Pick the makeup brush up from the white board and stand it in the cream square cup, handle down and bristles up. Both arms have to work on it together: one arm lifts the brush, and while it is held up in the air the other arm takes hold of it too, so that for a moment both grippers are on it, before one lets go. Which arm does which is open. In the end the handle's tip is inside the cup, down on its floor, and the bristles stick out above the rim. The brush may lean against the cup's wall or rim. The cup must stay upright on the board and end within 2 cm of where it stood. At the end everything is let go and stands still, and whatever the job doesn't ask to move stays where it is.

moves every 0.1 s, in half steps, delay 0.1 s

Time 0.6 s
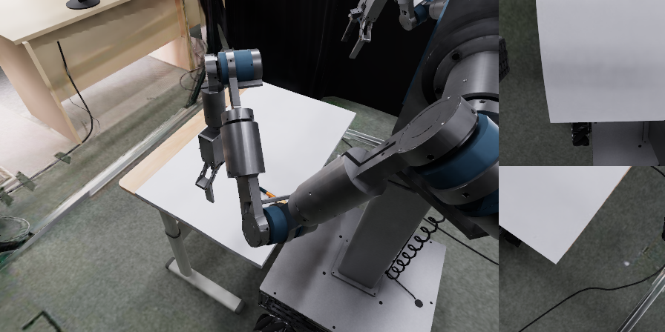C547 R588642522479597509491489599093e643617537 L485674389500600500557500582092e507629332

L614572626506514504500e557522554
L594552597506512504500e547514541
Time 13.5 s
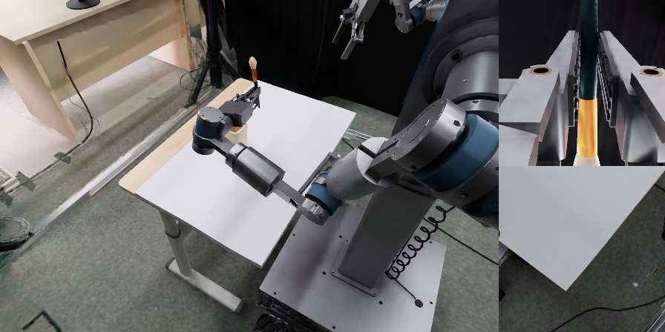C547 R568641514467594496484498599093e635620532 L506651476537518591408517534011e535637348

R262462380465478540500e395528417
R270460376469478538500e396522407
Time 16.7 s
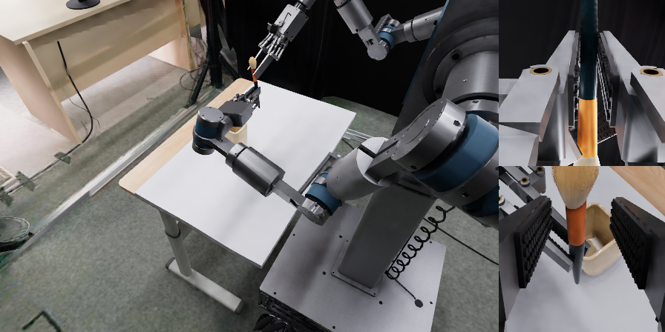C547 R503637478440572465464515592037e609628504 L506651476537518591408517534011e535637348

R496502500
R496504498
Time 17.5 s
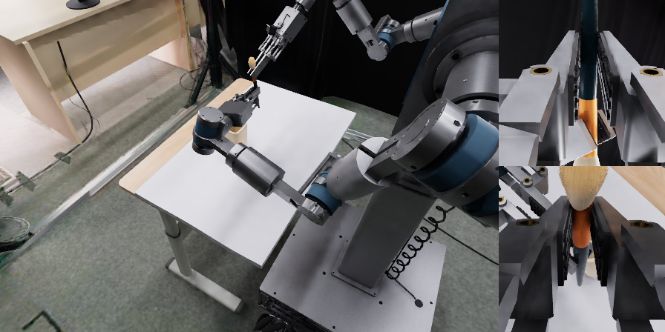C547 R502637477440572465464515592011e609628504 L506651476537518591408518534011e535637348

R500500500500500500490
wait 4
L500500500500500500540
L500500500500500500540
L500500500500500500534
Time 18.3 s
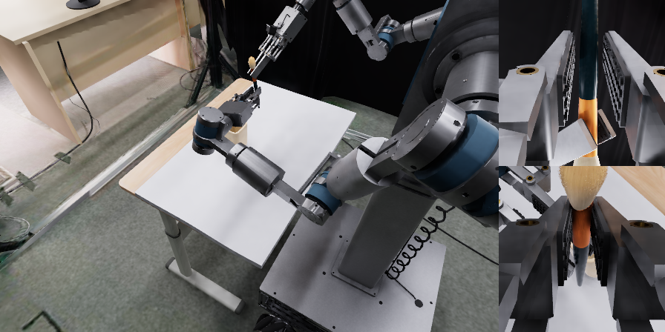C547 R502637477440572465464515592011e609628504 L506651476537518591408518534037e535637348

L500500500500500500515
hold
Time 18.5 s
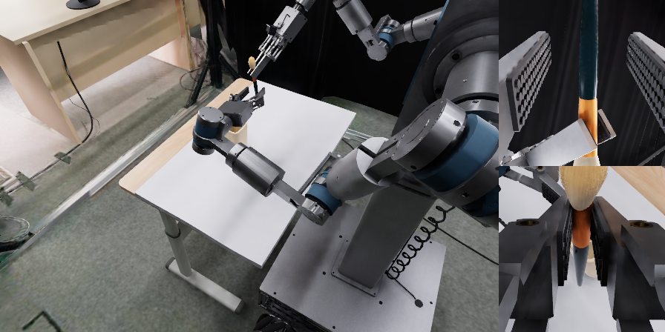C547 R502637477440572465464515592011e609628504 L506651476537518591408518534051e535637348

hold
hold
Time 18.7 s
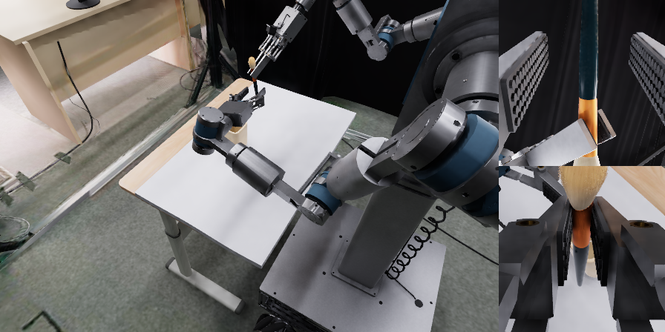C547 R502637477440572465464515592011e609628504 L506651476537518591408518534051e535637348

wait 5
L472492462502498498500e493508480
L416474376504492496500e476520434
L386456316504490498500e464524403
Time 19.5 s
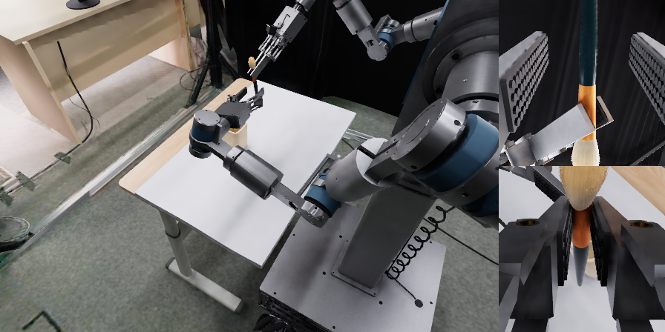C547 R502637477440572465464515592011e609628504 L501648469536515592407518533051e534638344

L420462346502494502500e469514420
L468482434e488506465
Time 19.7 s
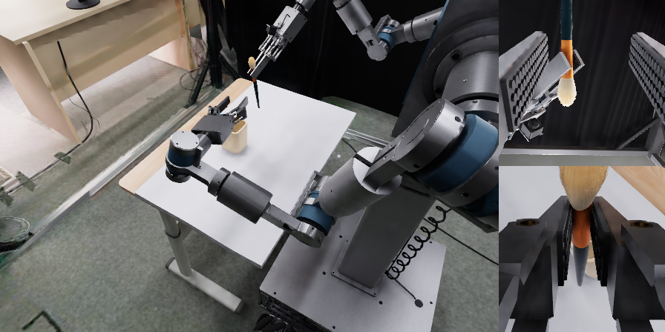C547 R502637477440572465464515592011e609628504 L487642446531514594406517529051e530640334

L497496490
hold
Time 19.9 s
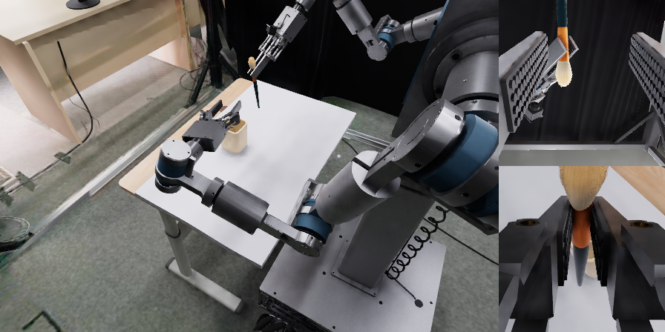C547 R502637477440572465464515592011e609628504 L486641445531514594406516529051e529640332

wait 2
R469508486504502498490e479490489
R403526453514504497490e440468466
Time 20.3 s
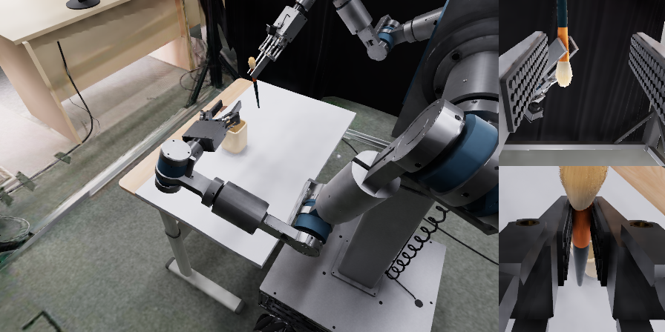C547 R501639477441573466464514592011e608627503 L486641445531514594406517529051e529640332

R364534433526504500490e417452448
R393522449526502502490e435458456
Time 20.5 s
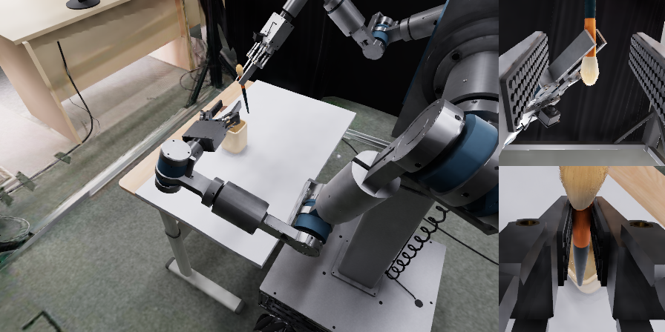C547 R485644470441577475466505594011e600623498 L486641445531514594406517529051e529640332

R457506479512500501490e471480480
R492500497
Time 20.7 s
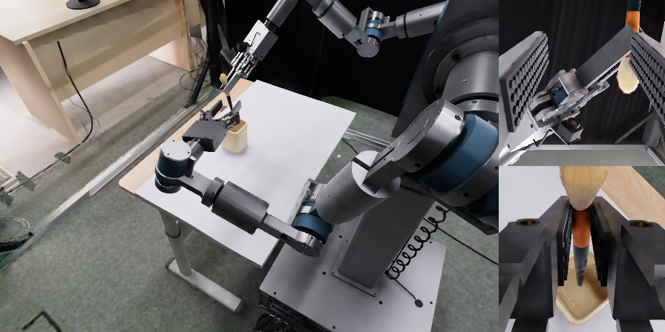C547 R480644467441577478466500594011e596620495 L486641445531514594406517529051e529640332

hold
hold
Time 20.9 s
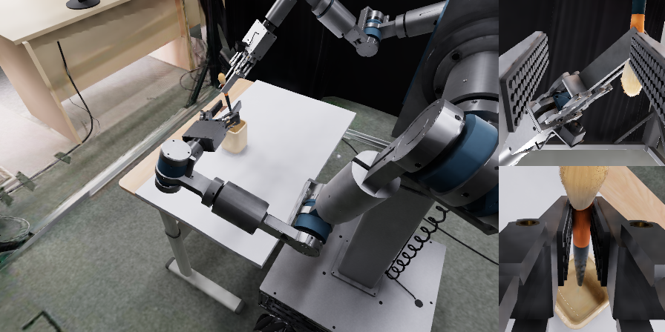C547 R479644467440577479466500594011e595620495 L486641445531514594406517529051e529640332

hold
R502510500
R504522500
R504526500
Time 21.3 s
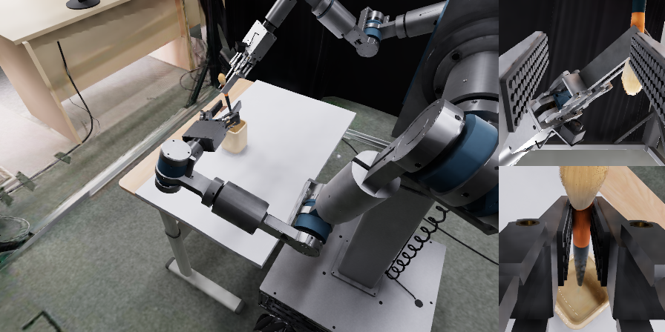C547 R480646467440577478466500594011e596621495 L486641445531514594406517529051e529640332

R504526500
R504526500e511518483
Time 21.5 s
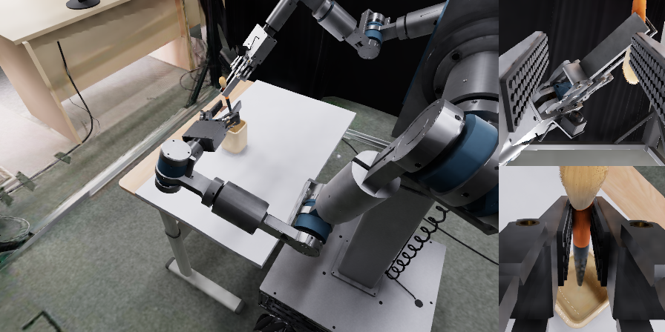C547 R480648467440577478466500594011e597622494 L486641445531514594406517529051e529640332

R502526500e511518479
R502526500
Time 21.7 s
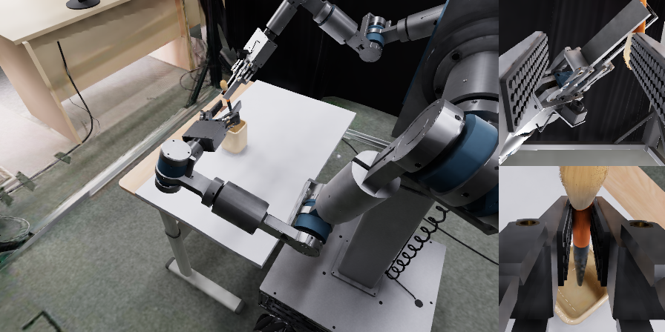C547 R481651468441578479466500594011e598624493 L486641445531514594406517529051e529640332

R502526500
R500526500
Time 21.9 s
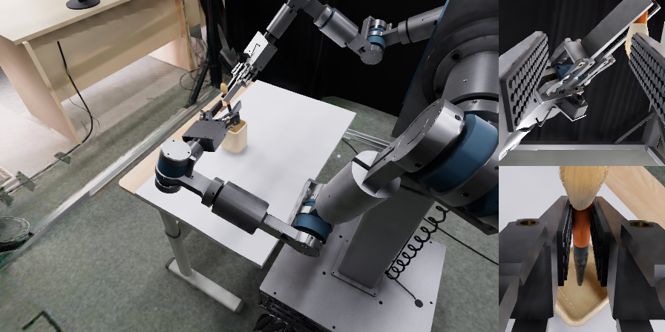C547 R481654467440577478466500594011e600625492 L486641445531514594406517529051e529640332

R500526500
R502526500
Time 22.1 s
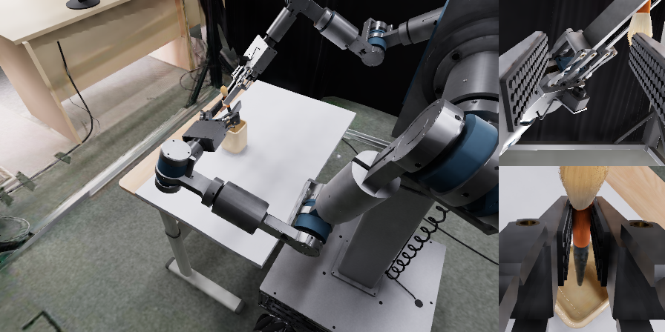C547 R480657467440577478466500594011e601627491 L486641445531514594406517529051e529640332

R502526500
R500526500
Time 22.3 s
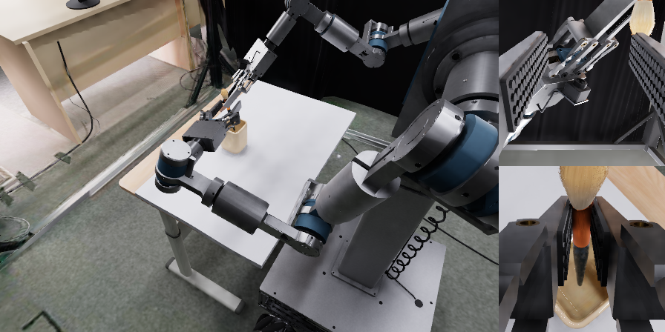C547 R481659467440577478466500594011e602627491 L486641445531514594406517529051e529640332

R500526500
R502526500
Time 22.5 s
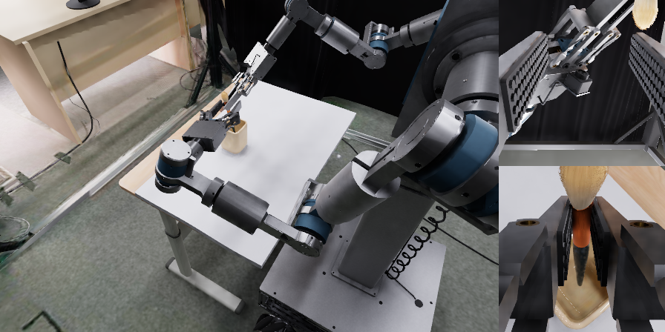C547 R481662467440577478466500594011e603628491 L486641445531514594406517529051e529640332

R502526500
R500526500
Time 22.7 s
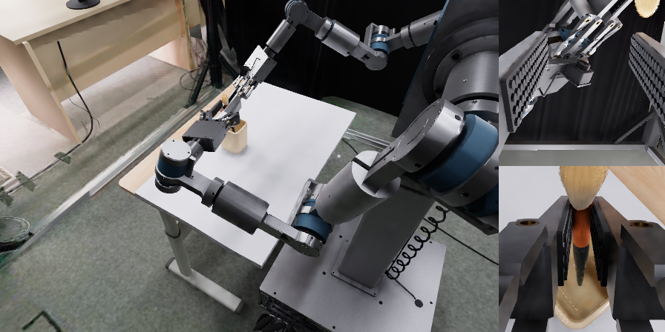C547 R481665467440577478466500594011e604630490 L486641445531514594406517529051e529640332

R500526500
R500526500
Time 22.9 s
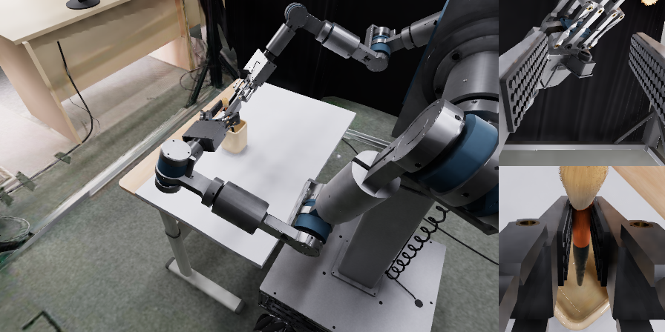C547 R481668467440577478466500594011e605631490 L486641445531514594406517529051e529640332

R500526500
R500522500
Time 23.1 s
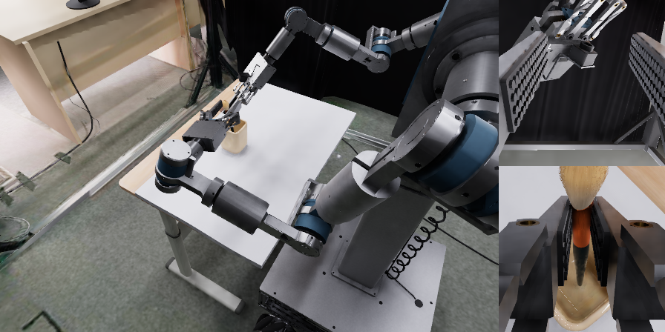C547 R481670467440577479466500594011e606631490 L486641445531514594406517529051e529640332

R500520500
R500516500
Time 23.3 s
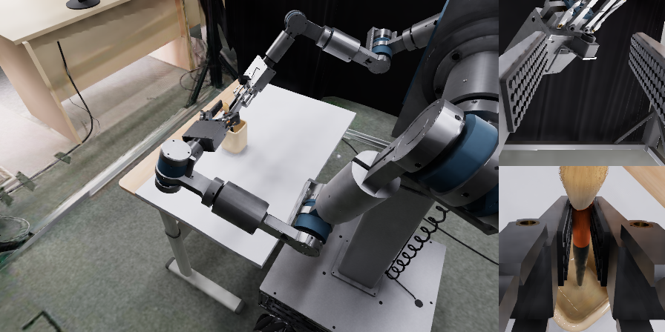C547 R481673467440577479466500594011e607632489 L486641445531514594406517529051e529640332

R500512500
R500510498
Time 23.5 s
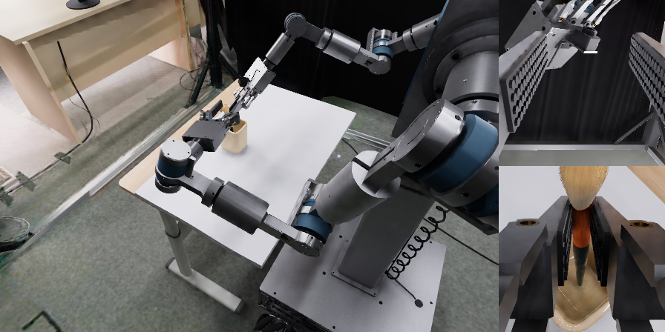C547 R481674467440577479466500594011e607632489 L486641445531514594406517529051e529640332

R500508498
hold
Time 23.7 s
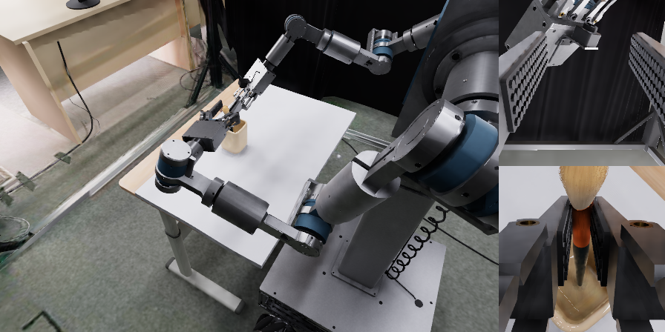C547 R481675467440577479466500594011e607633489 L486641445531514594406517529051e529640332

hold
R500500500500500500521
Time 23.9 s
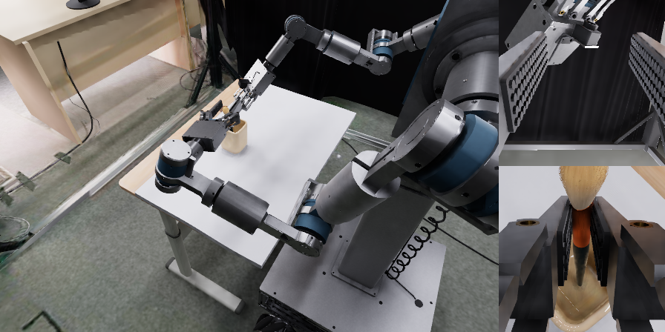C547 R481675467440577479466500594011e607633489 L486641445531514594406517529051e529640332

R500500500500500500521
R500500500500500500516
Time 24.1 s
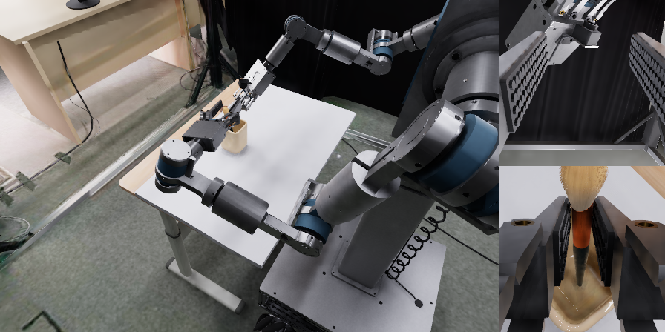C547 R481675467440577479466500594028e607633489 L486641445531514594406517529051e529640332

hold
hold
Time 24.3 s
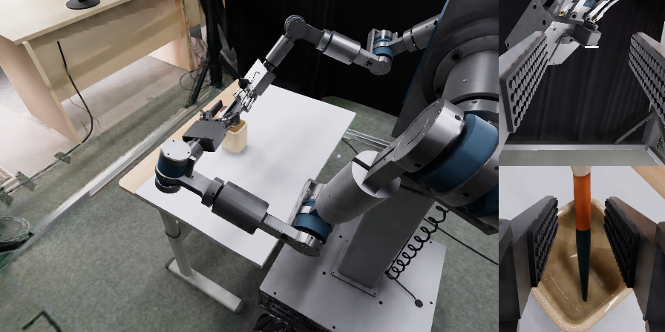C547 R481675467440577479466500594029e607633489 L486641445531514594406517529051e529640332

hold
hold
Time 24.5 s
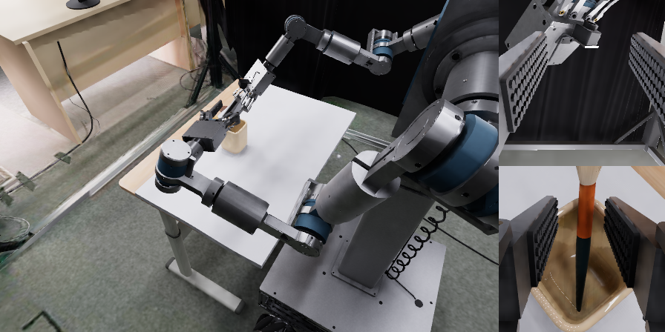C547 R481675467440577479466500594029e607633489 L486641445531514594406517529051e529640332

R506490502500500500527
R512480505500500500527
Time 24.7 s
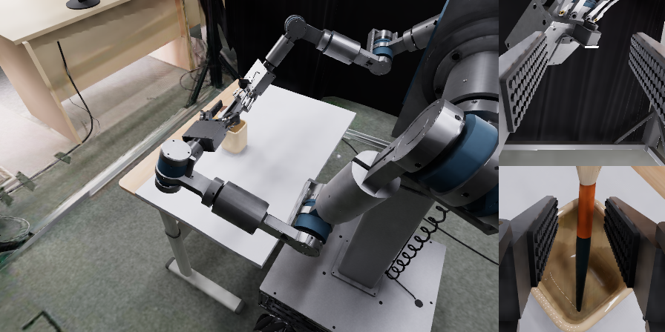C547 R481675467440577479466500594040e608633489 L486641445531514594406517529051e529640332

R512476505500500500515
R512476505
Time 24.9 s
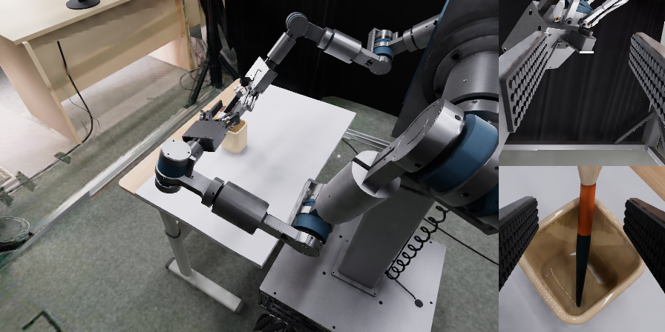C547 R482673468440577479466500594054e608633490 L486641445531514594406517529051e529640332

R514478505
R514478505
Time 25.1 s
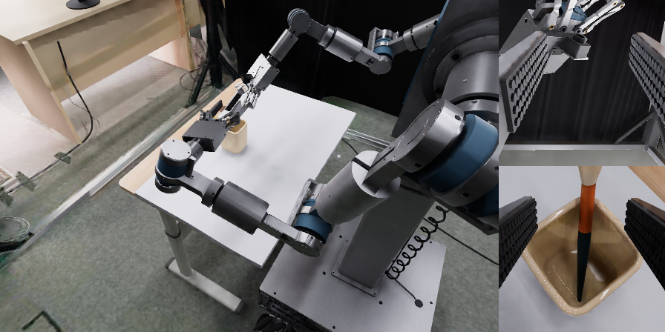C547 R484670468441578479466500594055e608633491 L486641445531514594406517529051e529640332

R512476505
R512476505
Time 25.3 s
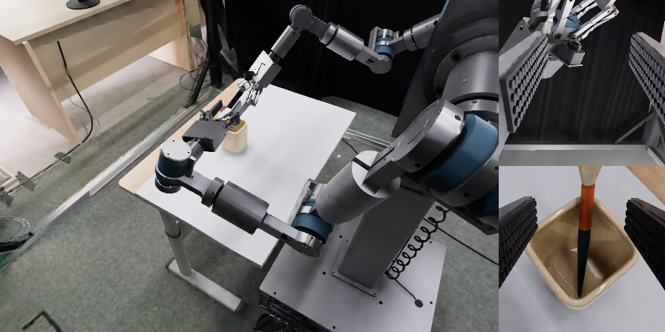C547 R486668468441578479466500594055e608633491 L486641445531514594406517529051e529640332

R514478505
R514476505
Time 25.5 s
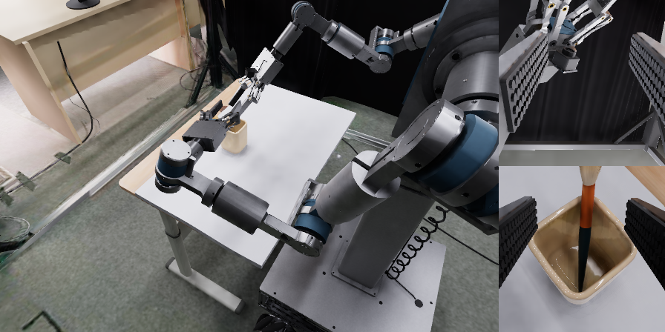C547 R487666469441578479466500594055e608632492 L486641445531514594406517529051e529640332

R514476505
R512478505
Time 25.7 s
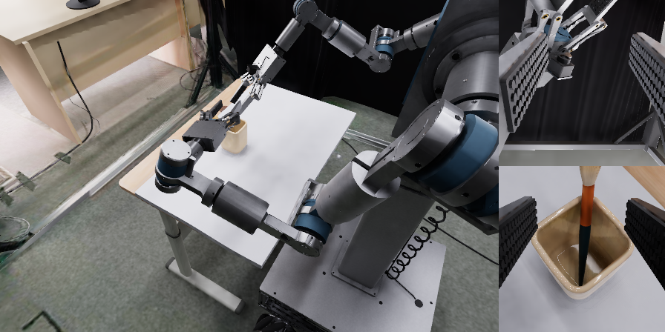C547 R488663469441578479466500594055e609632493 L486641445531514594406517529051e529640332

R512476505
R514476505
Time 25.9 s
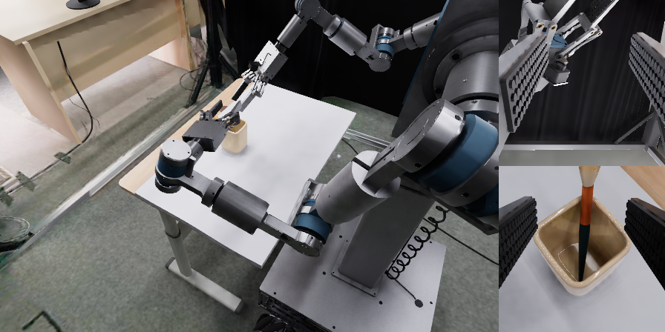C547 R490660470441578479466500594055e608632494 L486641445531514594406517529051e529640332

R508488505
R500498502
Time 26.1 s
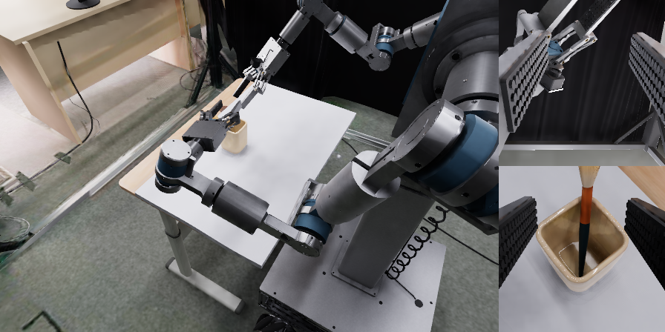C547 R491658470441578479466500594055e608632494 L486641445531514594406517529051e529640332

hold
hold
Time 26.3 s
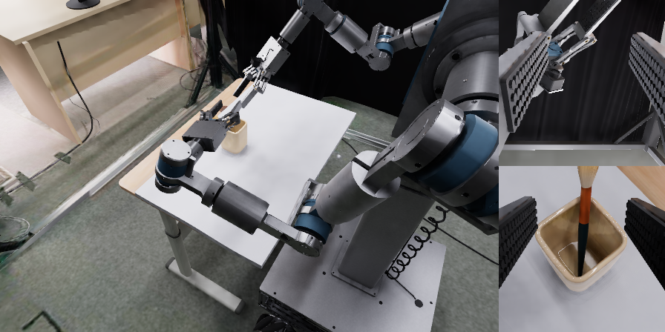C547 R491658470441578479466500594055e608632494 L486641445531514594406517529051e529640332

hold
hold
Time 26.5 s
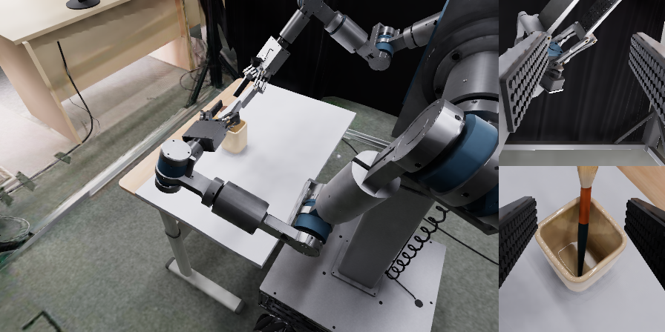C547 R491658471441578479466500594055e608632494 L486641445531514594406517529051e529640332

hold
hold
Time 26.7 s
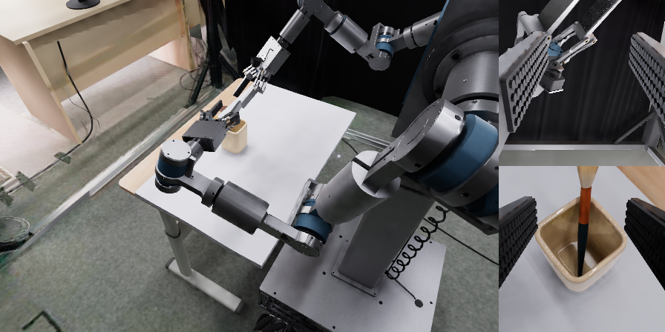C547 R491658471441578479466500594055e608632494 L486641445531514594406517529051e529640332

hold
hold
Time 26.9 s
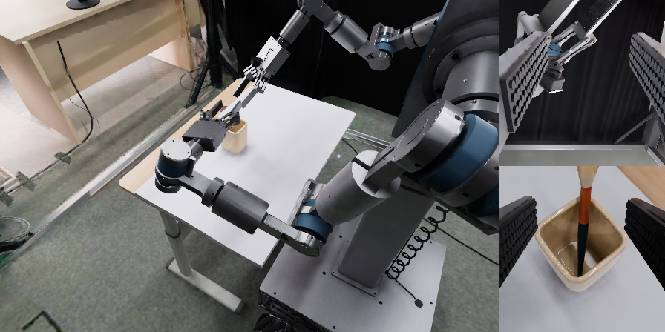C547 R491658471441578479466500594055e608632494 L486641445531514594406517529051e529640332

hold
hold
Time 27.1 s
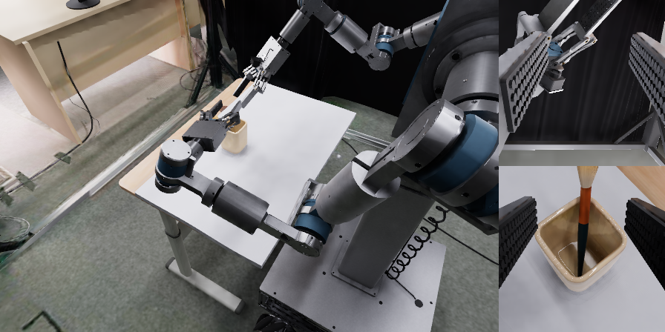C547 R491658471441578479466500594055e608632494 L486641445531514594406517529051e529640332

hold
hold
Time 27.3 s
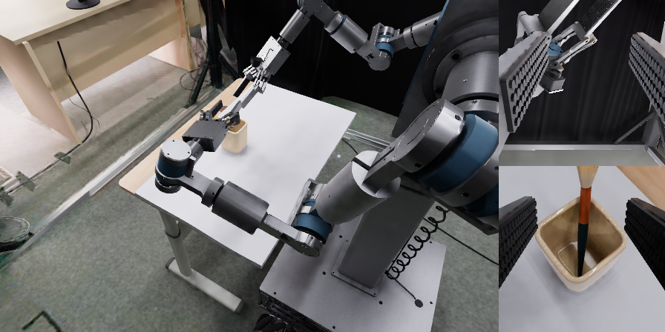C547 R491658471441578479466500594055e608632494 L486641445531514594406517529051e529640332

hold
hold
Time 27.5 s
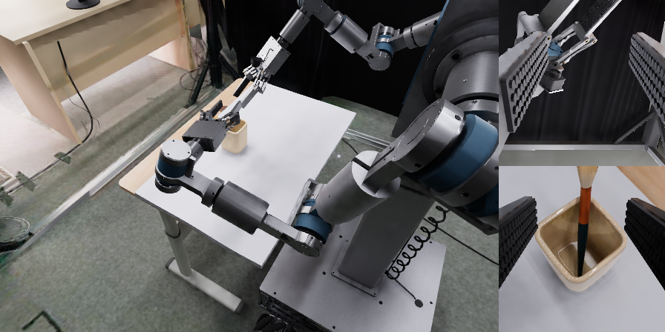C547 R491658471441578479466500594055e608632494 L486641445531514594406517529051e529640332

done
